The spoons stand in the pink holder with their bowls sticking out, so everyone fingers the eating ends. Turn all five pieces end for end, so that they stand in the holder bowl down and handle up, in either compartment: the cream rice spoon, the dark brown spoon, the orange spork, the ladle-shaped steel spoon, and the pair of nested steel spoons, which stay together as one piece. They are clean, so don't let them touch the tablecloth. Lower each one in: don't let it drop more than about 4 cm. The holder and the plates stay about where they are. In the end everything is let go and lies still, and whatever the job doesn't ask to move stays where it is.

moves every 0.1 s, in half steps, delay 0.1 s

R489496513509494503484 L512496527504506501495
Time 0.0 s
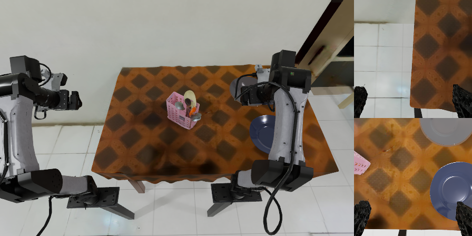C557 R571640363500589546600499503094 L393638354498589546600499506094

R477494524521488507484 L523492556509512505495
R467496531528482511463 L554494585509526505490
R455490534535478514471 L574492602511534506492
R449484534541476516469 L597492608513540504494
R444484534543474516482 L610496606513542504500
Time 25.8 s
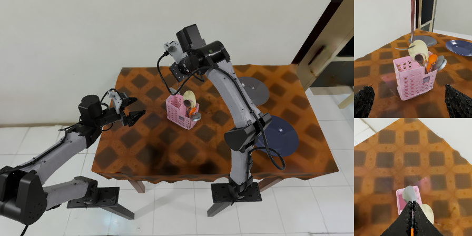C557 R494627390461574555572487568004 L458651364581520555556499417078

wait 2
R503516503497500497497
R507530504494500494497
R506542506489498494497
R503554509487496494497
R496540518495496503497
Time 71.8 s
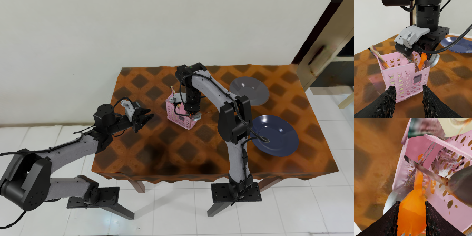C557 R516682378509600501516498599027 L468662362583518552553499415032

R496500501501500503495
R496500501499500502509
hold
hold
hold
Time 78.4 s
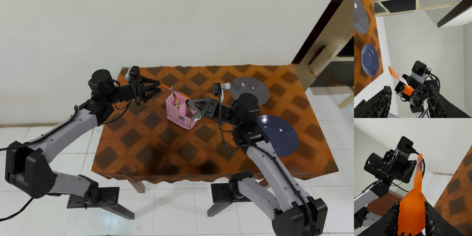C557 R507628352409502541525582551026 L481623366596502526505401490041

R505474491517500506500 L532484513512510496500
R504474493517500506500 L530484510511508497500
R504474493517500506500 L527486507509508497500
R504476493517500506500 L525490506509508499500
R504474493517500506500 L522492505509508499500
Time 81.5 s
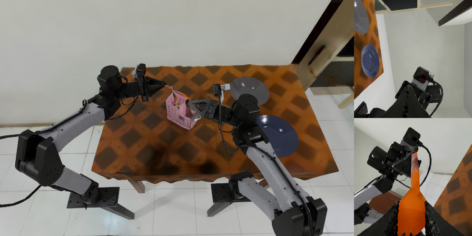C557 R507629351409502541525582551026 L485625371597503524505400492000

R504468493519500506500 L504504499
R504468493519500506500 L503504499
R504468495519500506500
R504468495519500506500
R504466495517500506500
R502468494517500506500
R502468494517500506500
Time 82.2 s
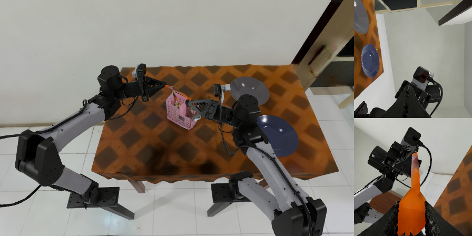C557 R507629351409502541524582551026 L485625370597503524505401492000

R504466495517500506500
R502468494517500506529
R502468494517500506529
R501470496516500503516
R501480498511500504500 L500494500
R501482498509500503500 L500492500
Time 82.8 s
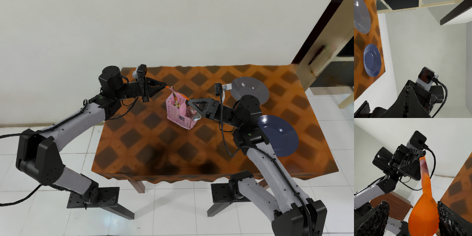C557 R507627351409499541523581554054 L486626371597505524507401491000

R501482498509500503500 L500492500
R515488486508502503500 L500492500
R532492475507506504500 L500492500
R557496462508514503500 L500492500
R571504456506518502500 L499492502
R556522489511520487500 L507506530503486509500
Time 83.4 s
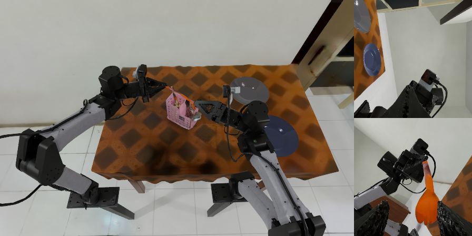C557 R514624347412494547526577558054 L486626370597505523507401491000

R535542522513516473500 L516522560505472523500
R517552544516514463500 L524524586512460540500
R520548547522516459500 L525526601518450552500
R524536542529518457500 L518528599525448565500
R527528539534518454500 L509538594528448575500
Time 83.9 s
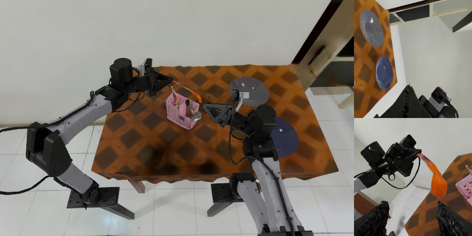C557 R522630350417501556543566562054 L493627380592517536523404487000

R528526537535516453500 L494546580529454583500
R530530537533514452500 L484552568527458589500
R529534533531512451500 L470552551525462595500
R528536530531510451500 L462548538527468597500
R527534528529508451500 L452542524525474597500
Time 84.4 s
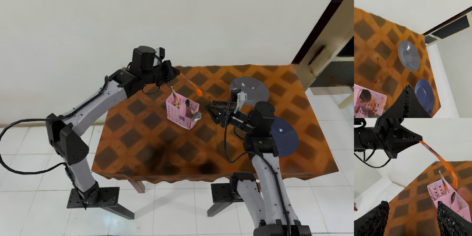C557 R527637356423511563562541567054 L499630392568544559566428479000

R527534526529506451500 L446538518524478599500
R528534524525504451500 L442530510522480594500
R527530521524502453500 L442524504519484589500
R522524518520502460500 L444520498515486575500
R518518515518500466500 L448514499513488563500
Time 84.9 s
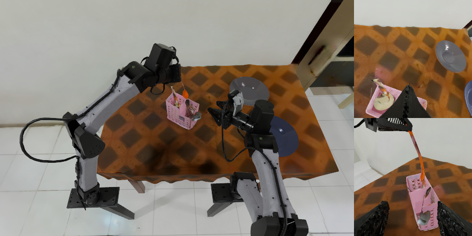C557 R531644360429521567570514570054 L496633393537560571593471476000

R513512511513500475500 L455510502510490547500
R511506510509500480500 L465504505509490537500
R503502503504498489500 L475500506506492521500
R499500497502496494500 L481494506505492510500
L484494505504494506500
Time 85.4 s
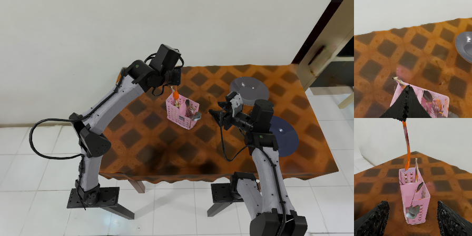C557 R533647361431525568570502571054 L493634393524563574597492476000

L485496506504492506500
L485496506504492506500
L485496506504492506500
L485496508504492506500
R497496501 L485496508504492506500
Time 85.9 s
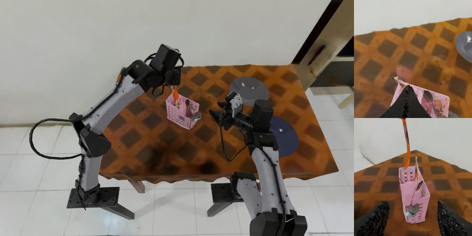C557 R533648361431526568570501571054 L493634393523563574597492476000

R497494501 L488496504503494505500
R498496499 L488496504503496503500
L490498505503496503500
L490500505503496505500
L490500505503496505500
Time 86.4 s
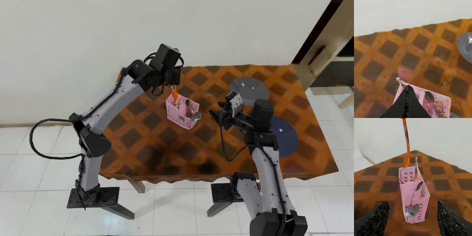C557 R533647361431526568570500571054 L492633393522563574597493477000

L490500505503496503500
L490500505503496503500
L490500505503496503500
L490500505503496503500
L490500505503496503500
L490500505503494503500
L492496504
L493494502
L495494503
L497494501
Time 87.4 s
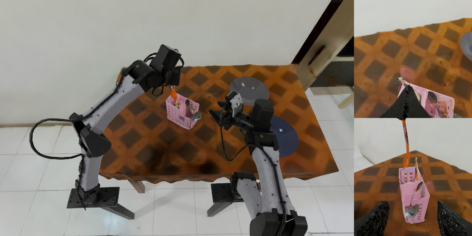C557 R533647361431526568570500571054 L492634393520563575597495478000

L497494501
L497494501
L497492501
L497492501
L497494501
L497492501
L497492501
L497494501
L496498501499498502500
L494502500501496504500
L496518499496496505500
L501534496494496506500
L508526501500496500500
L515518505504496493500
L515524511508496490500
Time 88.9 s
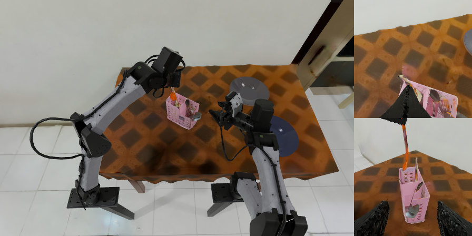C557 R533647361431526568570500571054 L492639393517565574598498479000

L510520514511494487500
L500526513511494487500
L492520512512494483500
L488514511515494482500
L488512511515496482500
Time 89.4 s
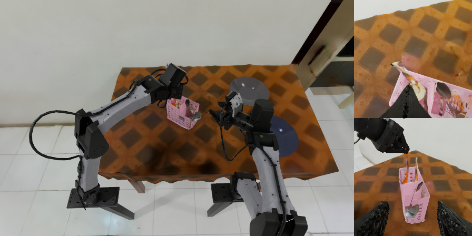C557 R533647361431526568570500571054 L493658393515569571598502478000

L494488513515496482500
L497494516509498484500
L499504516504498487500
L497522514499500491500
L497532508489502496500
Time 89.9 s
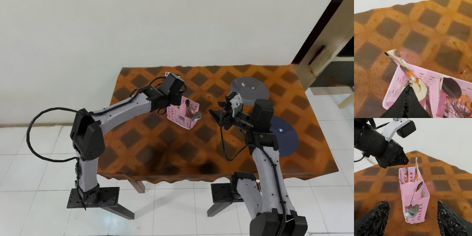C557 R533647361431526568570500571054 L492667393515568572598501478000

L499536504481502500500
L499536502478502501500
L500540506478500503500
L499536510480500502500
L496532511483498501500
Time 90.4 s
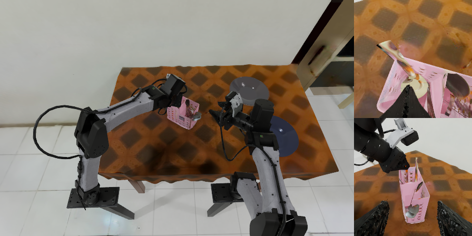C557 R533647361431526568570500571054 L493672393515573567597501477000

L496528511485498501500
L497526509485496499500
L497522509485496499500
L495520509487496500500
L495518509490496499500
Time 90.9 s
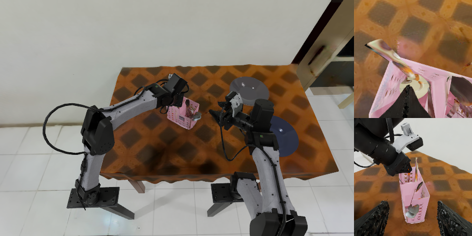C557 R533647361431526568570500571054 L494676395513576563597503477000

L493510508494496498500
L493502508498494499500
L493502508
L495502509
L495502509
L495502509
L493504508
L493504508
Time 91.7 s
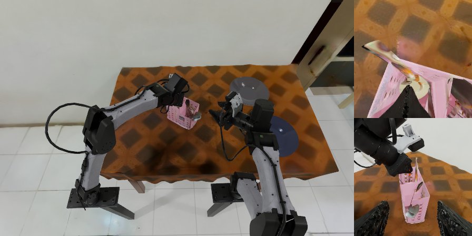C557 R533647361431526568570500571054 L494676395513577563597503477000

L494506506
L492504506
L492504506
L492504506
L492504506
L492504506
L492504506
L492504506498496499519
L492504504498496499519
L492504504498496499513
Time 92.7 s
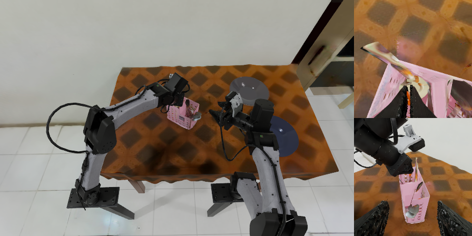C557 R533647361431526568570500571054 L494676396513577563597503477012

L492504504
L492504504
L492504504
L487490496497496497500
L484478486496496492500
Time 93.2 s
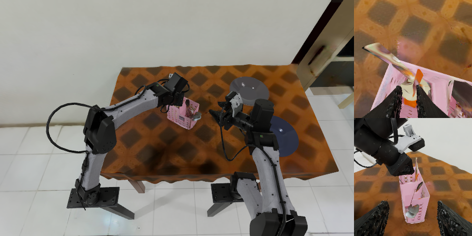C557 R533647361431526568570500571054 L494676396512577563597502478018

R497500514494502494500 L491448476500502487500
R497500528485502489500 L501418466508508484500
R492502550472500482506 L498386474521522467511
R490512562459498476506 L496362488535536453511
R484528568451494469500 L489368488540546448509
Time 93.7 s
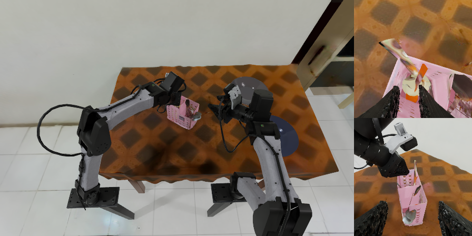C557 R531643367431532565568502573058 L490672393517576563597497477026

R482542568446492465500 L489376490546552450500
R477560558444488460500 L493396470549556455500
R473574550442484458500 L498406455551560460500
R471594537439480455500 L497412440556562464500
R470604526440476453500 L493408432562562466500
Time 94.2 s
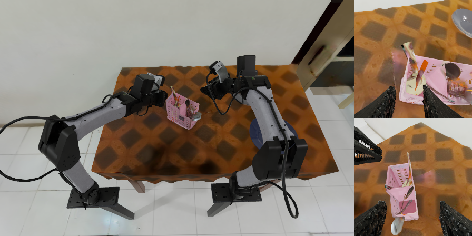C557 R525645387434560546563510577060 L480664389546559566587481455032

R469616511440472453500 L487414420567560470500
R468620500440470451500 L483418410570560473500
R472618484445470456500 L483430406569556476500
R475612475449474462500 L483440404568554480500
R485596463457480471500 L489448412563546483500
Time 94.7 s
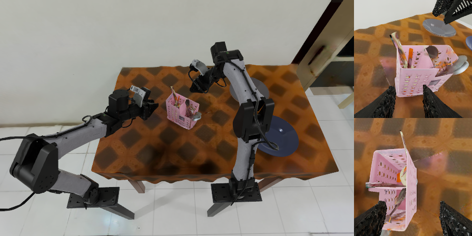C557 R514662399445582517552518584060 L471664375569538561570484431032

R489580463465484478500 L492456417555540487500
R496560463472490482500 L497456434548532489500
R497548465477492486500 L499458445541526490500
R502536467480496489500 L504462461532520494500
R506530468482496492500 L508470469522516497500
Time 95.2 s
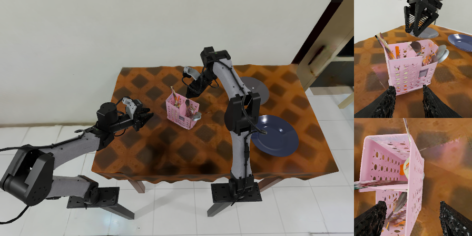C557 R511672398451587503547523585060 L467666366579525556559493420032

R508528471482498492500 L508468475520514496500
R508528471482498492500 L508468477518512496500
R508528471482498492500 L508468477518512496500
R508528471482498492500 L505470478518512496500
R508528471482498492500 L505470478518512496500
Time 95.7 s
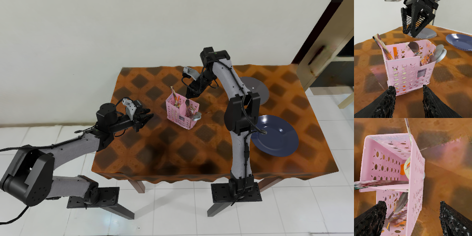C557 R511672397451587503547524585060 L467666365580524555558494418032

R506524475485498493500 L505468478518510496500
R504516480489498494500 L505470478518510497500
R503510486493498496500 L505470478518510497500
R502508488495498496500 L505470478518510496500
R501508492 L505470478518510496500
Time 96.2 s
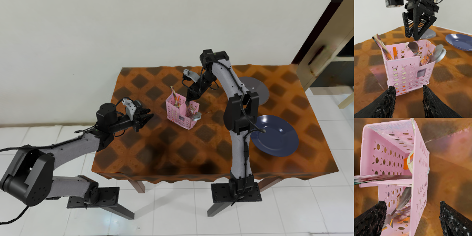C557 R512675395453588497548528583060 L467666365580524554557494418032

R501506492 L505470478518510496500
R500506494 L505470478518510496500
R500506494 L505470478518510496500
R500506494 L505470478518510496500
R500506494 L506472481516510497500
R500504494 L506478487511508497500
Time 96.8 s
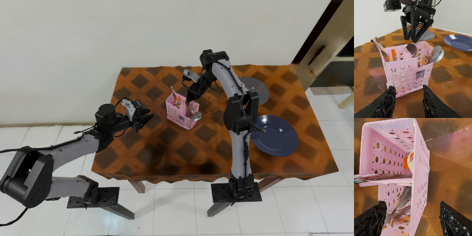C557 R512675395453588497548528583060 L468664364582521554556496417032

R500504494 L504488493506504500500
R500504494 L504496495
R499504496 L501496496
R499504496 L501496496
R499504496 L501498496
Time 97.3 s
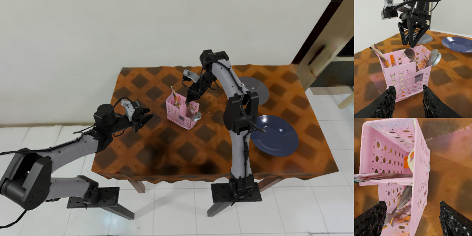C557 R512675394454589497548528583060 L468662363583519553554499416032

R499504496 L503498497
R499504496 L503498497
R499504496 L501498496
R499504496 L503498497
R499504496 L503498497
R499504496 L503498497
R501504496 L501498496
R498508499503500497500 L503500497
R497512503511498493500 L501500496
R494522504515498488500
R492520512521500486500
R493510515525500489500
R495502515524502491500
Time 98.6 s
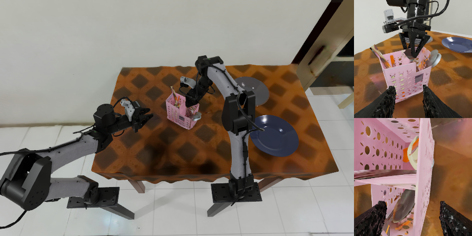C557 R511684392461592493547526584060 L468662363583519553554500416032

R496494513522504497500
R496494513519504500500
R499498515515506501500 L503504499
R502502520512506502500
R509488524510506501491
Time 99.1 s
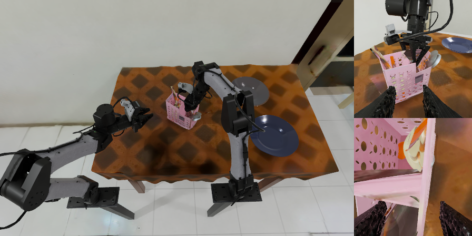C557 R511690390465594494546522586060 L468661363583518553554500416032

R513480525508504503491
R514474521504504501487
R514474515499504502492
R510474509495504509491
R504472506492504516495
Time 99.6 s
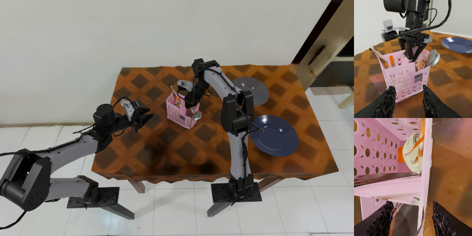C557 R510687392465594496546521586044 L468661363583518553554500416032

R500466506493506521495
R497462508494506523500
R497462508494506525500
R498462506494506525500
R497464501493508527494
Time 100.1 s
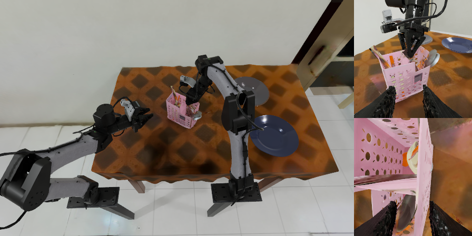C557 R510682394457590494546527585038 L468661363583518553554500416032

R496462501493508527494
R494458500496508526493
R496452499496508524500
R497456497498508520494
R498458493499508516500
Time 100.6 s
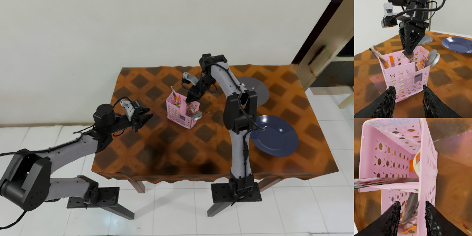C557 R510679394448585492545535582028 L468661363583518553554500416032

R496466492500506513495
R497468491501506511500
R499472496504506508500
R502476501504504506500
R503474503505504504500
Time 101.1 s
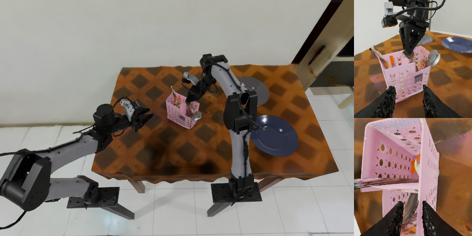C557 R509679393447584492544536582023 L468661363583518553554500416032

R504474506507504504500
R504472506507504504500
R504474506507504504500
R503474503507504504500
R503474503507504504500
R504474506507506504500
R504472506507506504500
R504474506507504504500
R504474506507504504500
R504474506507504504500
R504472506507504504500
R504474506507506504500
R503474503507504504500
R503460505508506507500
R506446508511508510500
R504448508511508510500
R504448508511508510500
R501460504510506508500
R501472504506504506500
R499482504504502506500
